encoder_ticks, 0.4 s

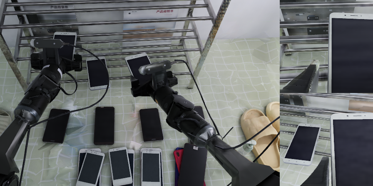R joints 26 96 -73 -58 10 63, 476 -104 237, 86 24 -45, 26 -96 -1, 78. L joints -17 112 -96 39 19 -45, 577 162 237, 89 -6 -46, -8 -100 -2, 100. Camera -2 5 903, 53 -11 -84, -10 -99 6
2339,3145,1222,1387,2163,2766,78,1857,3318,950,2490,2262,1530,100

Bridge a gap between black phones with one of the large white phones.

2341,3163,1281,1335,1995,2749,60,1863,3363,899,2463,2258,1559,100
